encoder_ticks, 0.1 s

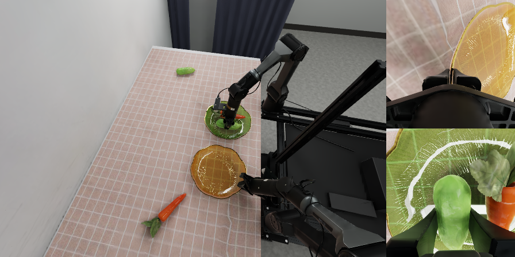R joints 34 94 -47 4 41 32, 227 -127 31, 3 11 -99, -3 -99 -11, 40. L joints -68 61 -8 53 30 0, 140 180 34, 51 -17 -85, 77 -36 53, 5. Camera 308 407 821, 10 -51 -85, -98 -18 0
2438,3121,1509,2097,2520,2415,40,1272,2740,1960,2647,2384,2048,5

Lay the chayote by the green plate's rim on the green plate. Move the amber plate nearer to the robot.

2437,3128,1523,2106,2511,2402,52,1278,2777,1971,2725,2348,1966,28
